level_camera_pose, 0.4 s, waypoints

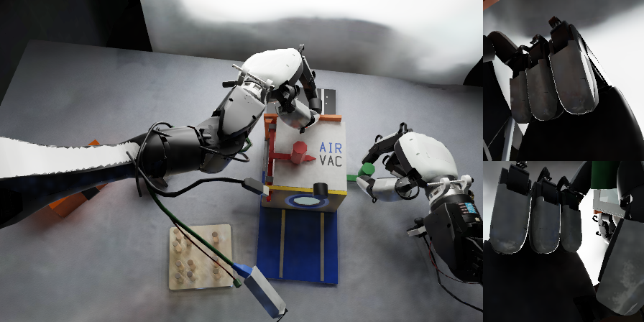R 221 681 286, -89 34 31, -32 0 -95, 21, tips 47 94 67, 50 47 72, 28 75 5, 41 72 -10, 52 72 -28. L 122 608 372, 93 36 -6, 7 0 100, 18, tips 36 -92 71, 37 -46 74, 22 -73 10, 36 -72 -4, 50 -71 -18. Camera 731, 0 91 41, 100 0 0
R555670322411534531468500405021t500500500i500500500m500500500r500500500l500500500 L530652343593536494507500600018t500500500i500500500m500500500r500500500l500500500

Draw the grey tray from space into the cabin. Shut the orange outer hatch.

R555670322411534531467500405000 L533653342593536493507500600000t500499500i500499500
